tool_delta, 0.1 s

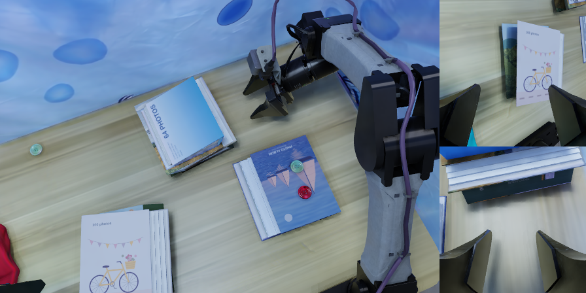R 61 715 341, -86 45 -23, -25 2 97, 56. L -331 608 -32, 29 60 75, 85 -52 9, 86. Camera 762, -1 95 32, 100 1 0

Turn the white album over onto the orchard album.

R501499555508504493498 L500500500500500500501
